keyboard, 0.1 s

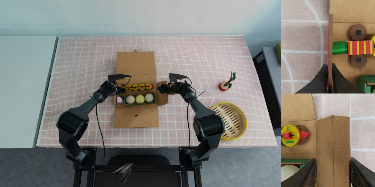R 143 962 382, -26 91 31, 96 27 1, 40. L -163 971 376, -1 95 30, 100 0 2, 3. Camera 1016, 0 94 35, 100 0 0

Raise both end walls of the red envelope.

R> a8 f1 s1 l1 x1 L> x3
